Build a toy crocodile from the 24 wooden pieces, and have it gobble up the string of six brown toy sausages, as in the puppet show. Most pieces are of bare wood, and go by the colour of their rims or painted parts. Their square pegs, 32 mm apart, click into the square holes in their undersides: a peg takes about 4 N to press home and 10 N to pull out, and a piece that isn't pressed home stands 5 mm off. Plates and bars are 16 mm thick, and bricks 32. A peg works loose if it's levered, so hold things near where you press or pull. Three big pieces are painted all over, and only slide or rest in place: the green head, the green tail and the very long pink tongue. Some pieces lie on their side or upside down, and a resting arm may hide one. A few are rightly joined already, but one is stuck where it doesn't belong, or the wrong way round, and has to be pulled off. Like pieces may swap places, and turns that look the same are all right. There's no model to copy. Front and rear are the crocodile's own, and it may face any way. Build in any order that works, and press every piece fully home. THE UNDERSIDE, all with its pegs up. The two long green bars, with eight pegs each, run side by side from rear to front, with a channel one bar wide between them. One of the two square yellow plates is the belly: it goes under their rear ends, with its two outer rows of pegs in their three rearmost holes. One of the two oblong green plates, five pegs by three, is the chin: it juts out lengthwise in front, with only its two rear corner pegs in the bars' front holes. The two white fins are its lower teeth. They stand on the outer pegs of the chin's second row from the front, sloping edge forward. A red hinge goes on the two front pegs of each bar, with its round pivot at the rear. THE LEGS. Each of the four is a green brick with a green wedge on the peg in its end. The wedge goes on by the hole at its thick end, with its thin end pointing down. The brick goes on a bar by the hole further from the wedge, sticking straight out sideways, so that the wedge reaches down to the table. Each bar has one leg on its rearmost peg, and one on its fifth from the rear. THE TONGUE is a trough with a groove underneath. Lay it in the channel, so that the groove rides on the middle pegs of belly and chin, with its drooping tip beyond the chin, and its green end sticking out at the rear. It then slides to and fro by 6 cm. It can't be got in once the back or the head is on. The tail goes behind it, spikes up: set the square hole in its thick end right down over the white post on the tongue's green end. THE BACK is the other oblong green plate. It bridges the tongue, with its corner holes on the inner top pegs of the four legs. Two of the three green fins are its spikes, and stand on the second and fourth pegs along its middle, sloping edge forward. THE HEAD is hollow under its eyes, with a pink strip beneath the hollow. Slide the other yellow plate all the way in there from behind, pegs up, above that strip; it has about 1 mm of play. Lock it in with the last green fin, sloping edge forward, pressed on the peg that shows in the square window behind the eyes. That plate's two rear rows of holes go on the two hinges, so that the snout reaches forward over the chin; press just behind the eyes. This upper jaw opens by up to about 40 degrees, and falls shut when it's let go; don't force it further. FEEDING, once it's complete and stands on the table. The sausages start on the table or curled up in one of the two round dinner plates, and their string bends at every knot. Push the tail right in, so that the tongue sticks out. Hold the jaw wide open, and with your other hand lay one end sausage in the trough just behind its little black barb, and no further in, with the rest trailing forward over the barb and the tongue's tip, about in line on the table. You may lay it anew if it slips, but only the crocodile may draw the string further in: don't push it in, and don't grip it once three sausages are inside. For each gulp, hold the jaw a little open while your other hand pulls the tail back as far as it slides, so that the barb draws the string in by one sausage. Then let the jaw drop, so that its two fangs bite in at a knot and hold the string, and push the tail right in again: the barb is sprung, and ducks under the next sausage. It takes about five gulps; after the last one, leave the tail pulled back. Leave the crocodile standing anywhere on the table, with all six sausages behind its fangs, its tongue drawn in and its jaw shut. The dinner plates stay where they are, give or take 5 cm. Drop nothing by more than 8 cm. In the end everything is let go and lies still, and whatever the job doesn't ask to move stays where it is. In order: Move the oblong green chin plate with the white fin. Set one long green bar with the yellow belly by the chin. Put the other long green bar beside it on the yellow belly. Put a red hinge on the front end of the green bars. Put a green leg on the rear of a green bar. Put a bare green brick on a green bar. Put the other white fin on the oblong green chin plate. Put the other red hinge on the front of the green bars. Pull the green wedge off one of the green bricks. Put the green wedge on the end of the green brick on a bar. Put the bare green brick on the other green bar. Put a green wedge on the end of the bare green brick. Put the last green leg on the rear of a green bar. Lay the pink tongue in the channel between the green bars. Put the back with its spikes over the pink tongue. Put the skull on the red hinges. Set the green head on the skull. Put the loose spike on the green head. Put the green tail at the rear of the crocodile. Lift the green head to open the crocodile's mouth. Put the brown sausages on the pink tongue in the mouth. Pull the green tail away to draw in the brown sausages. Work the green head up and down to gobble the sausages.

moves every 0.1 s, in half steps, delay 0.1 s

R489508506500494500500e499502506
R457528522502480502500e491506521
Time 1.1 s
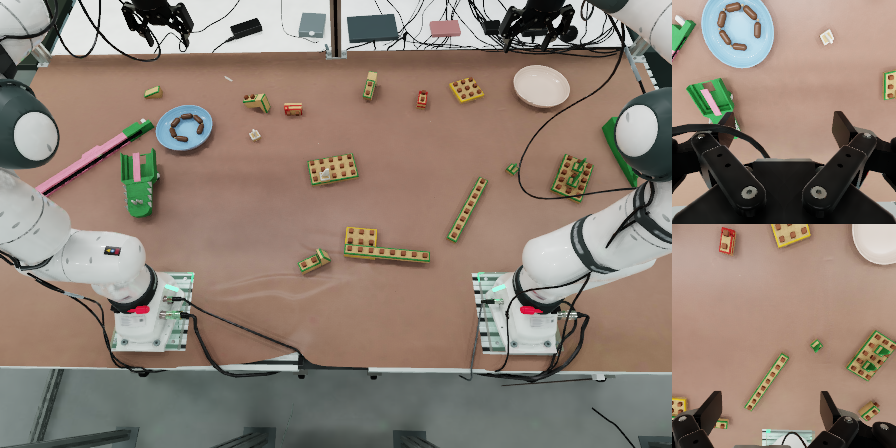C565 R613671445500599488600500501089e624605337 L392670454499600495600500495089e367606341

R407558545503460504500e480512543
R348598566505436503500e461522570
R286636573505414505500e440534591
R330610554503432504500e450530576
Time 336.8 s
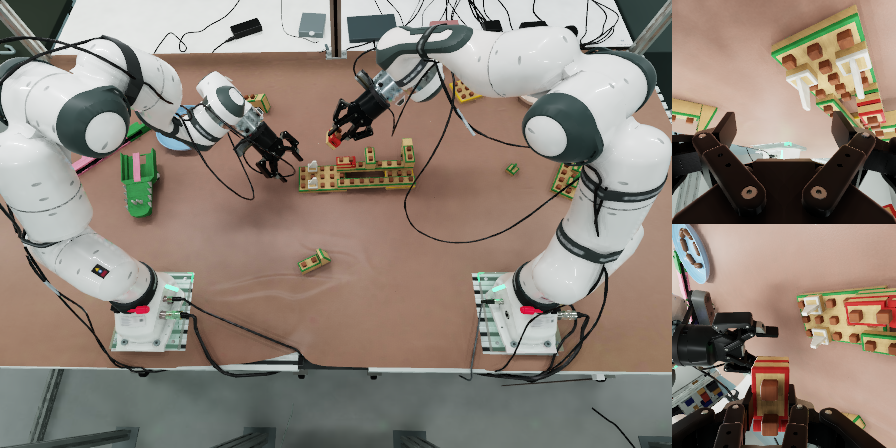C565 R494721422427562471569567471032e598618357 L465749410560571463552500586088e386617359

L503516510
L503514510
L503514508
L503510508
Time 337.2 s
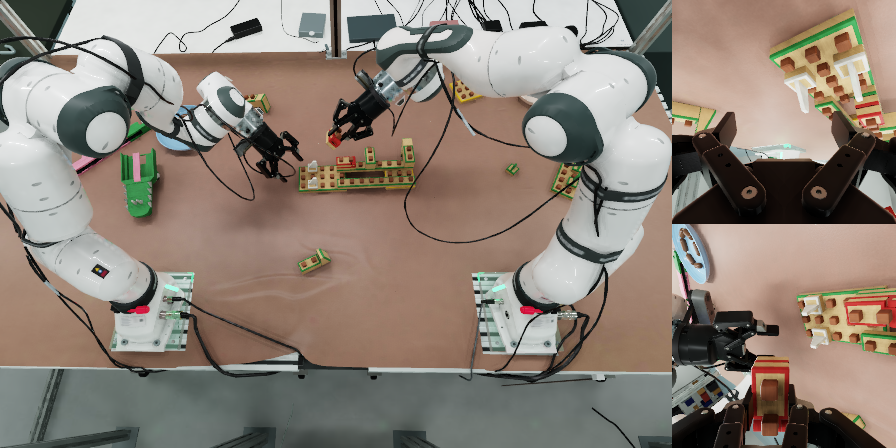C565 R494721422427562471569567471032e598618357 L464750410560572464552500586088e387618359

L505506505
L505502505
L503500504
hold
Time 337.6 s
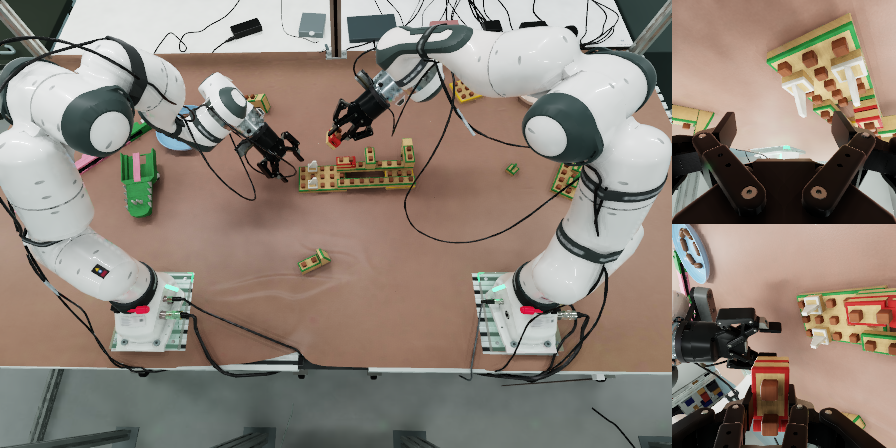C565 R494721422427562471569567471032e598618357 L465751411559572464552500586088e387618360

hold
hold
hold
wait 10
L499498496
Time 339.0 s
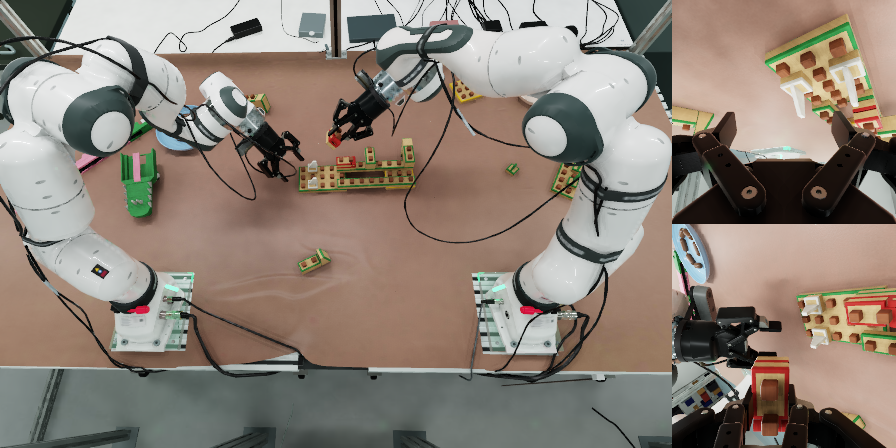C565 R494721422427562471569567471032e598618357 L465751412559572464552500585088e387619360

R504510497512488498490 L499498496
R507518493521476495490
R509524491531466494490
R507526489535462493490
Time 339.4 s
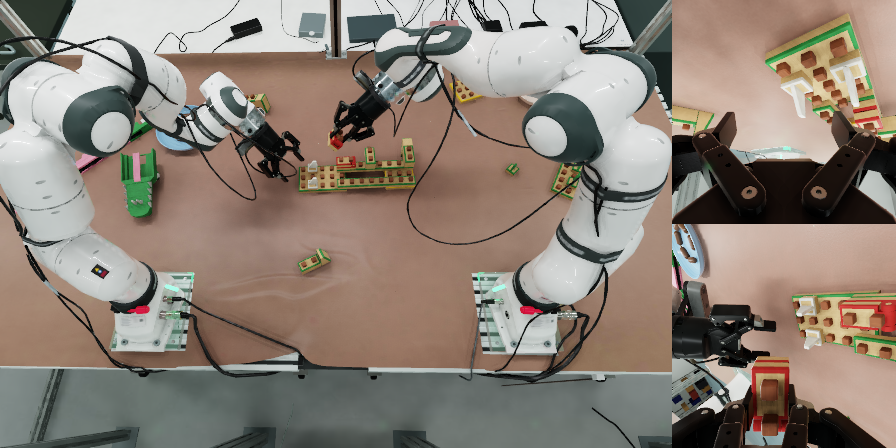C565 R496724421432566469573566482032e598618356 L465751411559572464552500585088e387619360

R503528490537460493490
R501530490539460492490
R499532492539460492490
R499534494542460494490
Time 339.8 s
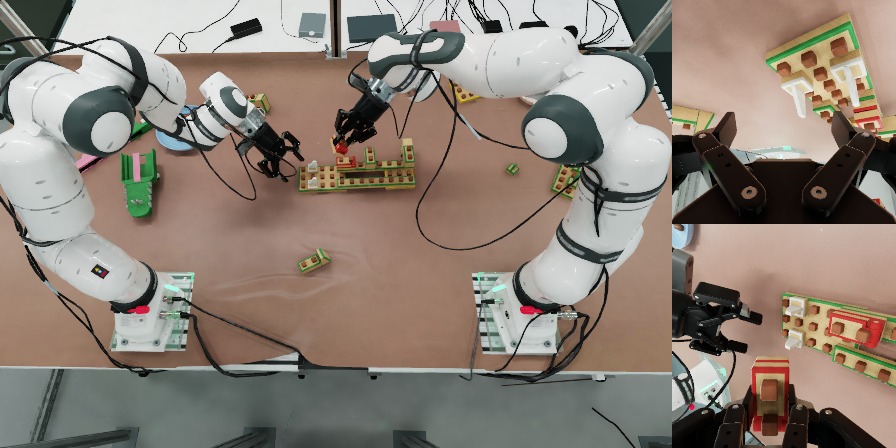C565 R498727418442575467577563509032e597618356 L465751411559572464552500585088e387619360

R499534494542460494490
R501534494542460494490
R505534491541458492490
R507536489541458492490
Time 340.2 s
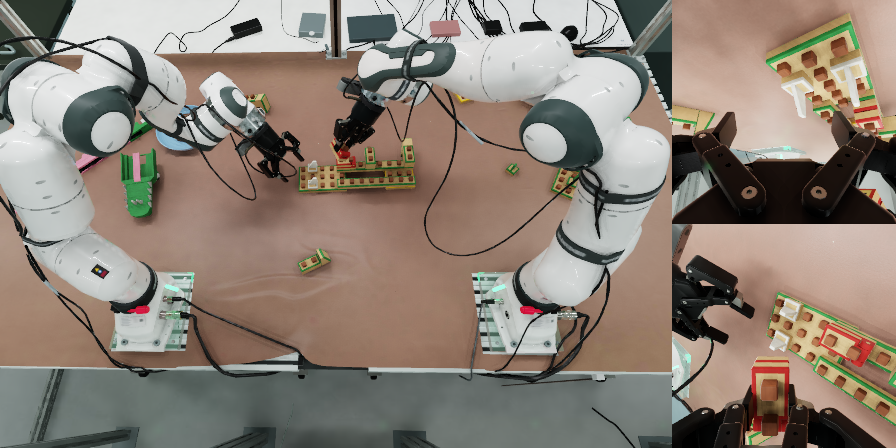C565 R499731417452583471575556536032e595618354 L465751411559572464552500585088e387619360

R508534487539458492490
R510534484539458492490
R512532484539458492490
R512530484540458494490
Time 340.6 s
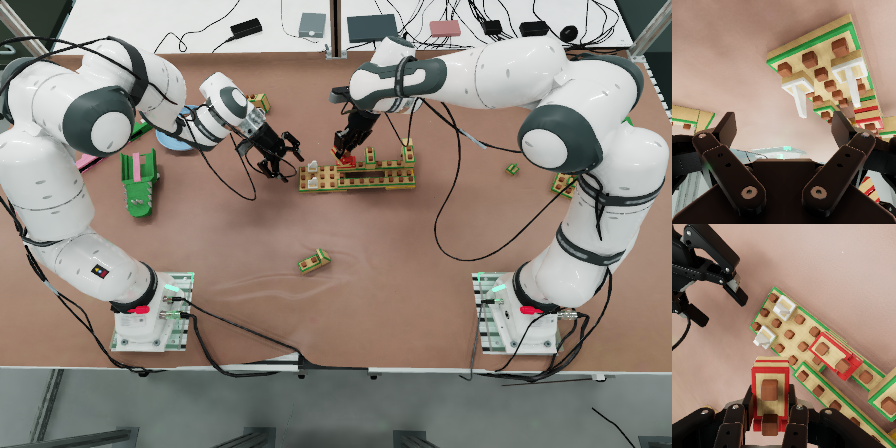C565 R500736416462590478567543560032e594618352 L465751411559572464552500585088e387619360

R512528482540458494490
R514528482539458492490
R514528482539458492490
R514528482539456492490
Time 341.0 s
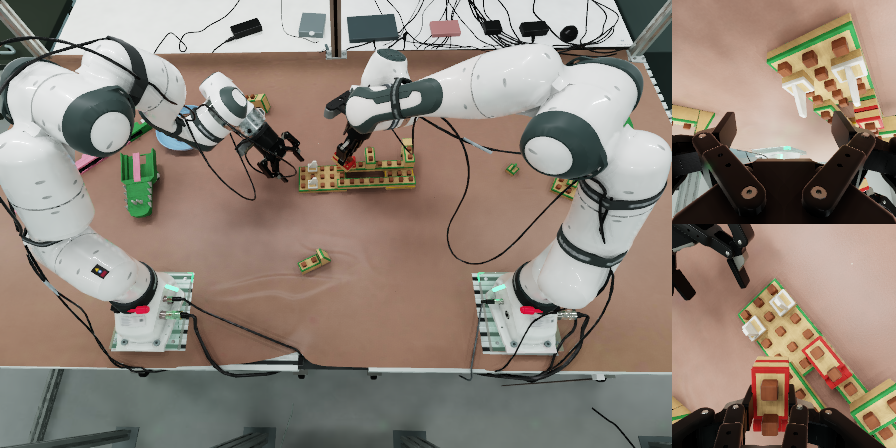C565 R502741414470595488554527579032e593617349 L465751411559572464552500585088e387618360

R514528484539456492490
R516526484539456492490
R518526483539456492490
R518524483539456492490
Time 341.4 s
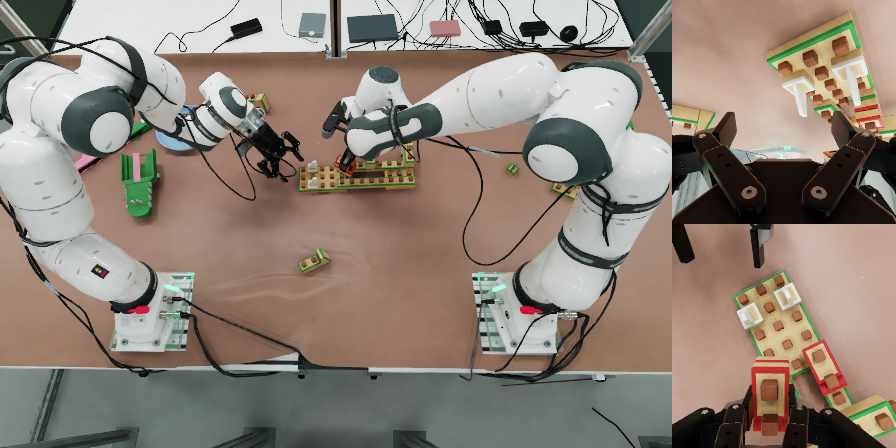C565 R503745412476597500536509593032e592616347 L465751411559572464552500585088e387618360

R518522485535460493490
R516518486531464494490
R514514488528468496490
R513512490526470496490
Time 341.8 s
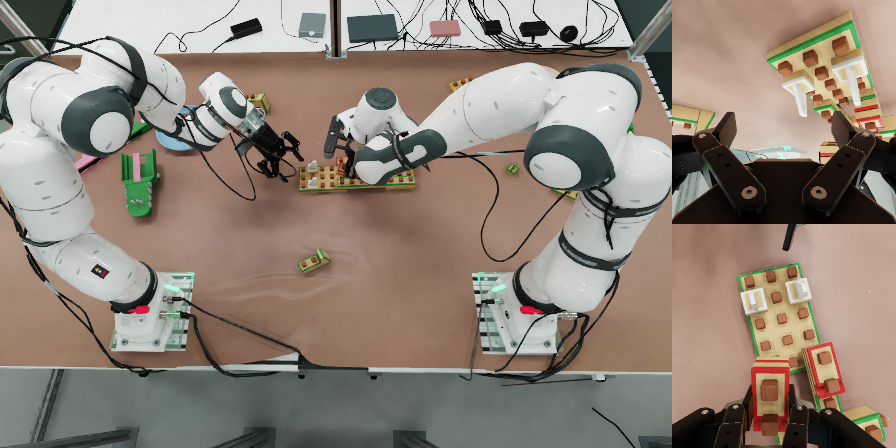C565 R505749411479597512519492598032e591615344 L465751411559572464552500585088e387618360

R513510490526472496490
R513510490525472494490
R509506491520480497490
R505502491512488500490
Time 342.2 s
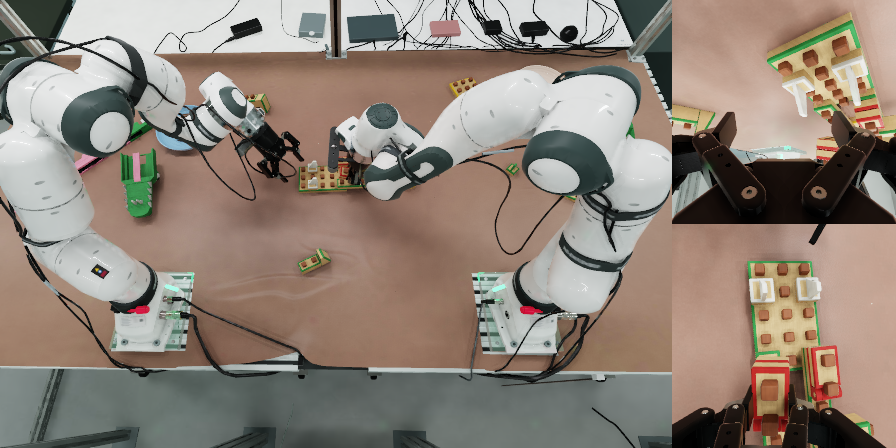C565 R507752410480596520504480598032e590615343 L465751411559572464552500585088e387618360

R501498494506494501490
R502494498
R500494500
R500494500
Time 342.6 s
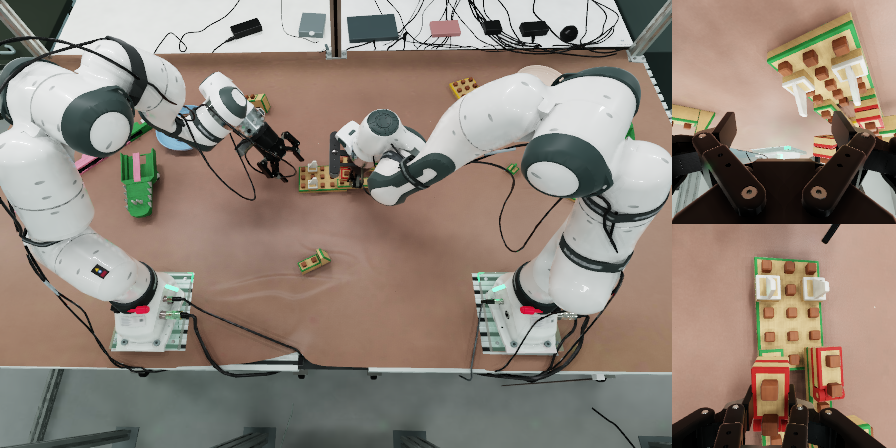C565 R507752410480596521503479598032e590615342 L465751411559572464552500585088e387618360

R500494498
R501496496
R501498496
hold
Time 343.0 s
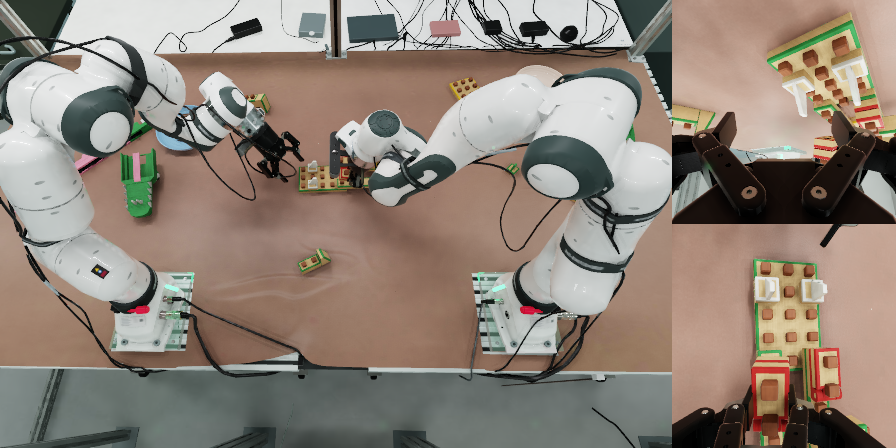C565 R507751409479595522502477597032e590615341 L465751411559572464552500585088e387618360

hold
hold
hold
hold
R500514500500500498490 L502504500500500498460
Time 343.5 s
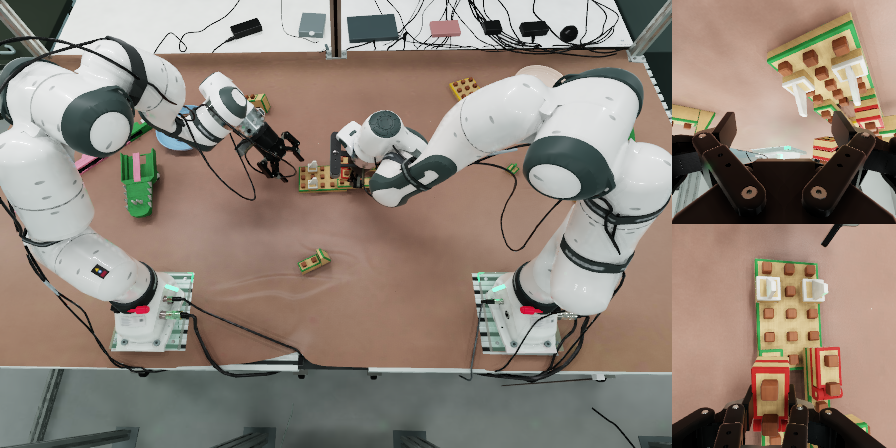C565 R507751409479595522502477597032e590615341 L465751411559572464552500585088e387618360

R502528500499502496490 L504506499500500498460
R502536500 L504510499500500498460
R498542502 L506512499500500498460
R495536505 L508514499500500498460
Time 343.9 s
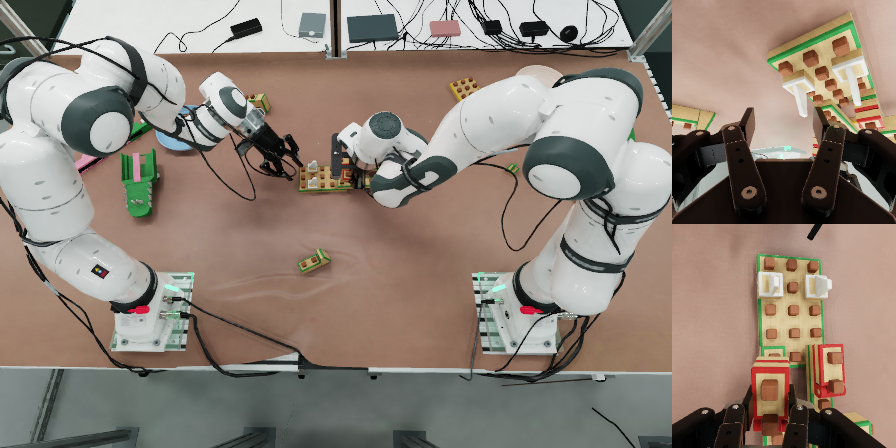C565 R508753408480596522502478597032e589615341 L465751411559572464552500585046e387618360

R491530507 L510518499500500498460
R491524507 L512520498500500498468
R489518508 L514522498500500498483
R489516508 L520534495500500498494
